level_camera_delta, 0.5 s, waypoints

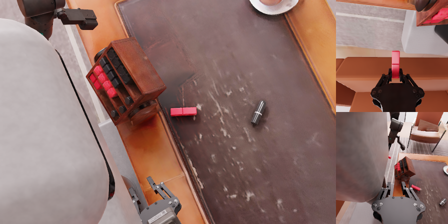R -46 753 14, -47 42 78, 86 0 52, 30. L -323 965 330, -30 94 -18, 46 -2 -89, 19. Camera 1124, 0 98 20, 100 0 0

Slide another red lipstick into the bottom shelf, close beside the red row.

R501499500500500500501 L592516404502491504481
